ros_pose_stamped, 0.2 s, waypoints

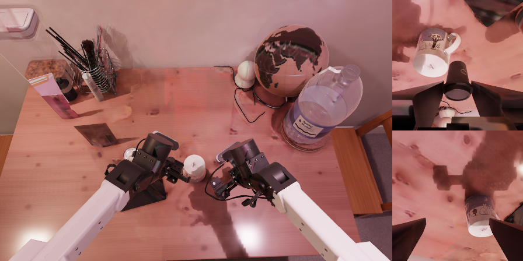R 354 -107 139, 32 21 -92, -57 82 0, 87. L 385 73 159, 42 -24 -87, 48 87 -1, 35. Camera 150 6 865, 43 -2 -90, -2 -100 1
right_pose: {position: {x: 0.3536, y: -0.1067, z: 0.1390}, orientation: {x: -0.292, y: 0.937, z: 0.056, w: 0.186}}
right_gripper: {position: 0.0870}
left_pose: {position: {x: 0.3853, y: 0.0727, z: 0.1586}, orientation: {x: 0.241, y: 0.937, z: -0.066, w: 0.243}}
left_gripper: {position: 0.0351}

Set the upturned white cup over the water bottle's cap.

right_pose: {position: {x: 0.3415, y: -0.1368, z: 0.1490}, orientation: {x: -0.270, y: 0.938, z: 0.058, w: 0.211}}
right_gripper: {position: 0.0878}
left_pose: {position: {x: 0.3932, y: 0.0385, z: 0.1561}, orientation: {x: 0.249, y: 0.936, z: -0.063, w: 0.240}}
left_gripper: {position: 0.0000}
